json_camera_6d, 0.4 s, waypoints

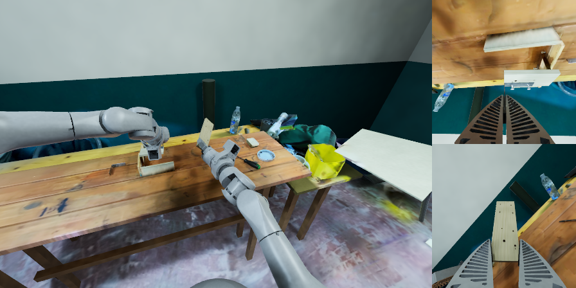R -53 2 803, -37 -38 85, 66 54 53, 56. L -256 -14 822, -13 12 98, -99 9 -14, 2. Base. Camera 597, 1 -83 -55
{"right": {"position": [-0.053, 0.002, 0.803], "rotation": [0.659, -0.750, -0.056, 0.658, 0.538, 0.527], "gripper": 0.056}, "left": {"position": [-0.256, -0.014, 0.822], "rotation": [0.105, 0.989, -0.102, -0.986, 0.089, -0.143], "gripper": 0.002}, "base": [0.000, 0.000, 0.000]}

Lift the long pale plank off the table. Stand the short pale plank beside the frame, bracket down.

{"right": {"position": [-0.053, 0.002, 0.803], "rotation": [0.656, -0.753, -0.054, 0.658, 0.535, 0.529], "gripper": 0.015}, "left": {"position": [-0.256, -0.014, 0.822], "rotation": [0.106, 0.989, -0.107, -0.986, 0.091, -0.137], "gripper": 0.000}, "base": [0.014, 0.014, -0.037]}
